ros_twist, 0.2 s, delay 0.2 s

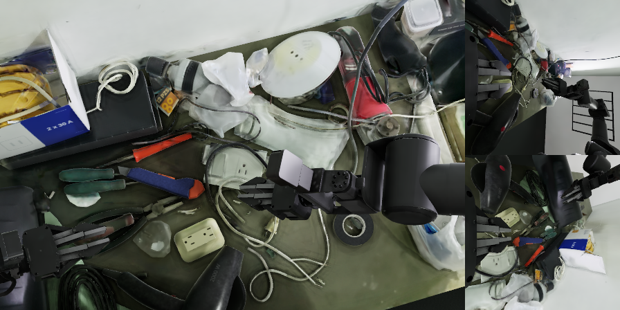R 370 -66 179, 31 70 -64, 88 -47 -9, 11. L 361 207 197, 7 -94 -33, -100 -8 1, 15. Camera 180 17 1199, 25 -7 -96, -26 -96 0

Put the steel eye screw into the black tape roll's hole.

right_twist: {linear: {x: 0.000, y: 0.000, z: 0.000}, angular: {x: 0.00, y: 0.00, z: 0.00}}
right_gripper: {position: 0.003}
left_twist: {linear: {x: 0.000, y: -0.003, z: 0.001}, angular: {x: 0.00, y: 0.00, z: 0.00}}
left_gripper: {position: 0.016}
